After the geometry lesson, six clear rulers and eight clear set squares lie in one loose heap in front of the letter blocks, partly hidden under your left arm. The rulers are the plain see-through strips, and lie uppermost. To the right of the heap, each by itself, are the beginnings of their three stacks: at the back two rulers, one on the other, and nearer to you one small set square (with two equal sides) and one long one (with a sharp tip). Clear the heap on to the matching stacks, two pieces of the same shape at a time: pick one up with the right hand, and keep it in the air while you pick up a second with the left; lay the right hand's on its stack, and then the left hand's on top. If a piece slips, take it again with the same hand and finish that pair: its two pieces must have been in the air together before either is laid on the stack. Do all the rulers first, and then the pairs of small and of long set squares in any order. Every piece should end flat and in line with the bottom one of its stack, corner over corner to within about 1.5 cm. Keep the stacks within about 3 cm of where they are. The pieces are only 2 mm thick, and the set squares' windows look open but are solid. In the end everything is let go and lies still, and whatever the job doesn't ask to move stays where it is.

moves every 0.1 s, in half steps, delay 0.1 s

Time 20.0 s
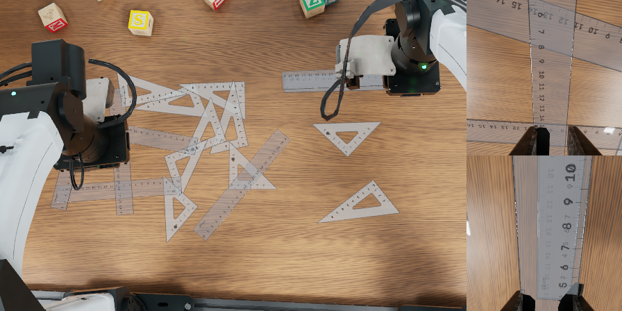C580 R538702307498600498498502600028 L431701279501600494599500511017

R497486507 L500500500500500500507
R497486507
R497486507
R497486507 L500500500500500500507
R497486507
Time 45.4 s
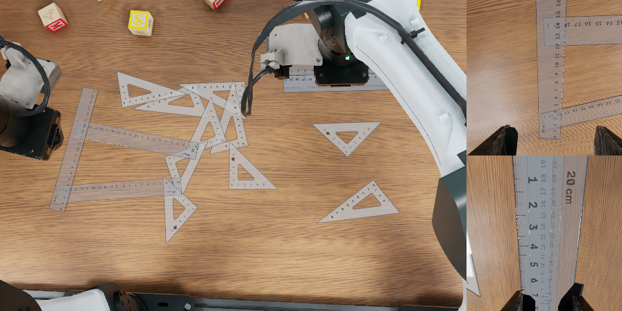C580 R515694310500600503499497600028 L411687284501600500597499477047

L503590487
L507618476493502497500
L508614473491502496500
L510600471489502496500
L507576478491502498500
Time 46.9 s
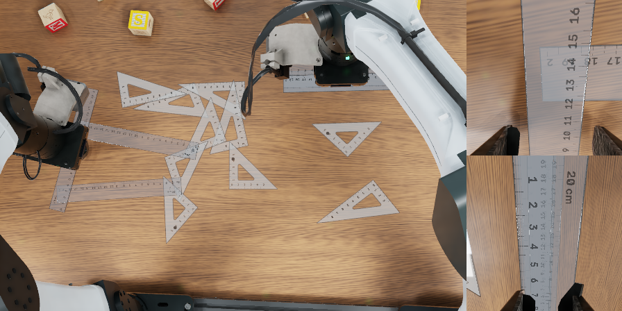C580 R515694310500600503499497600028 L411712283500600501597500477044

L502510491496502499495
L501508494498500499495
L501508494498500499495
L501508494498500499495
L501508494498500500495
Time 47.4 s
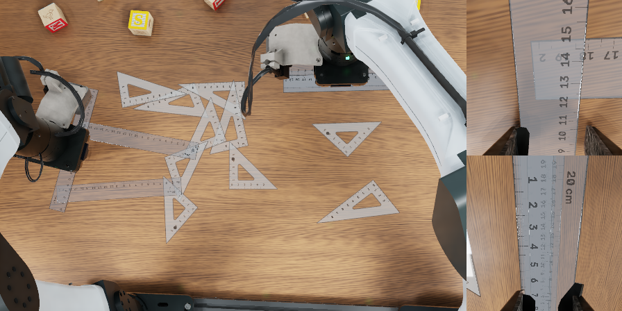C580 R515694310500600503499497600028 L411713282500600500597500476036

L501508494498500500495
L501508494498500499495
L503508493498500499495
L503508493498500499495
L501508494496500499495
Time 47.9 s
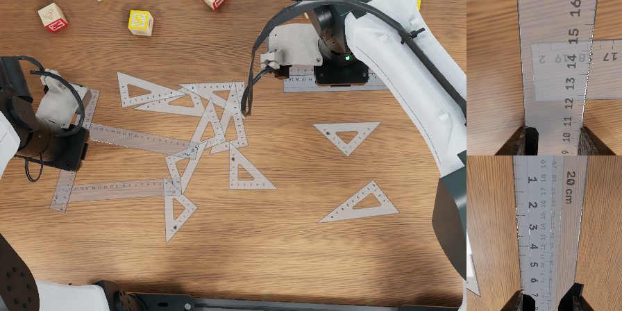C580 R515694310500600503499497600028 L412713282501600501597500476028

L503508493496500499495
L501506494498500499495
L501508494498500499507
L503508493
L500508492
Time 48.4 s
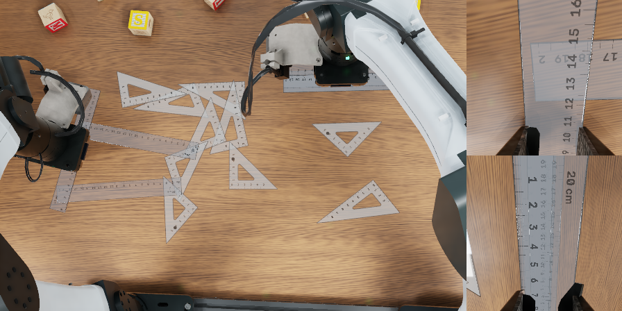C580 R515694310500600503499497600028 L412713282501600501597500476027

L501508494
L501506494
L501506494
L501506494
L501508494
L501498498
L500490502
L499478504
L499466504
L495442512
L492420520507500503500
L509402537512510505500
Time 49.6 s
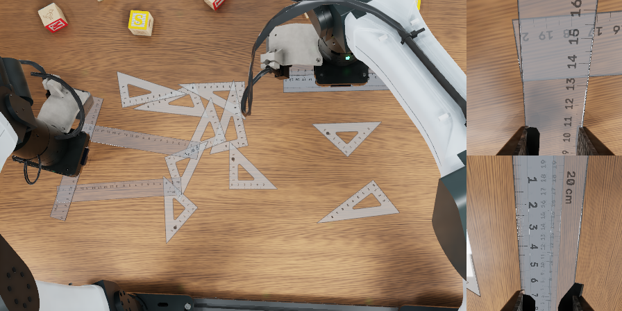C580 R515694310500600503499497600028 L413711279504600493597495476027

L529392546518520508500
L579408555518540506500
L623428559517558504500
R500522498 L650450559515562501500
R500546498 L655462556513560501500
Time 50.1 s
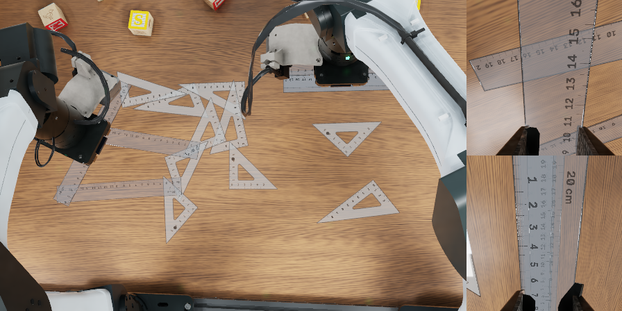C580 R515694310501600503499497600028 L427699284501600494589497454027

R500558498 L638468552512550499500
R500560498 L619478544508540500500
R500552498 L588484533506528499500
R500548498 L568482529506522499500
R500538498 L540478523508512498500
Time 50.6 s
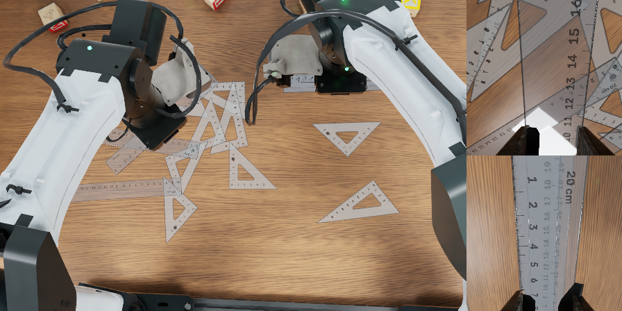C580 R515702309500600505499495600028 L452698291500600497567498426027

R500532498 L525478519508506498500
R500530498493500497500 L514478515506502499500
R500530500 L514478515506502499500
R500530500 L514478515506502499500
R500530500 L514478515506502499500
R498522500496500499514 L511484512
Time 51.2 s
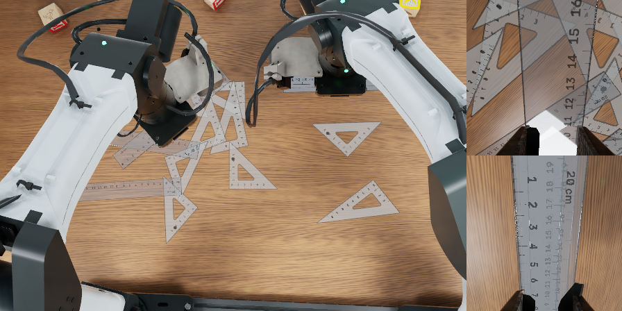C580 R516704309500600504499496600028 L455697292499600498564499424027

R497510503500500500513 L506490507
R497492505502500501507 L502494501
R497482503 L500494502
R499464502 L500496502
R497444505
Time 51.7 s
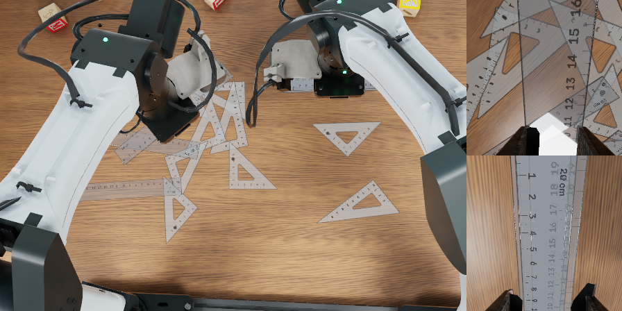C580 R516706309501600502499498600040 L456696293500600499564499423027

R502424491503510505507
R505412478507520511507
R522410437511544520500 L524498507502506500500
R540416398511568528500 L550498511502514500500
R550440371509580531500 L587500521500526498500
